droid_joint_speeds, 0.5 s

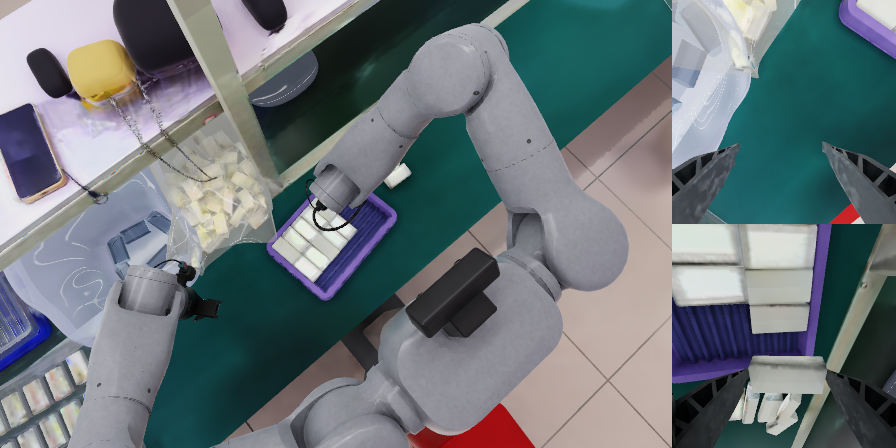R joints 20 -82 -58 -105 79 46 1, 374 -108 88, 24 -23 -94, 96 17 21, 68. L joints -33 -29 64 -103 -66 49 -26, 348 333 132, 0 0 -100, -77 -63 0, 81. Camera 120 124 1089, 18 -15 -97, -64 -77 0

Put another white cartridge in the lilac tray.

[-0.11, -0.21, -0.13, 0.10, 0.21, -0.09, -0.18, 0.31, 0.00, 0.00, 0.00, 0.00, 0.00, 0.00, 0.00, 0.00]
